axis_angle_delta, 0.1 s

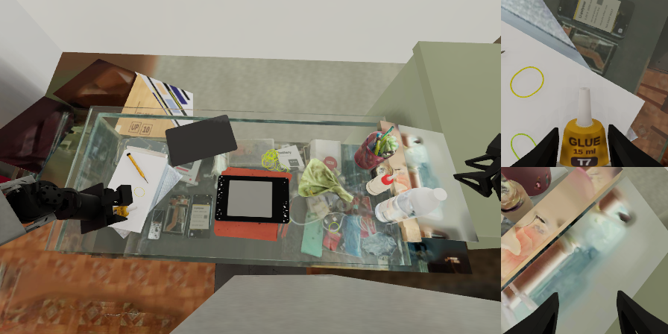R 374 -488 113, 45 33 -83, 68 -73 7, 48. L 284 397 53, 8 -28 -96, -96 -27 0, 40. Base. Head 0 69. Camera 161 59 701, 36 0 -93, -1 -100 0

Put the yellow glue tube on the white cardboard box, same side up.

right position: 0.0 0.0 0.0; gripper: 4.9
left position: -0.1 -0.1 -0.6; rotation: -0.32 0.94 -0.10 0.2; gripper: 3.8
base: 0.0 0.0 0.0
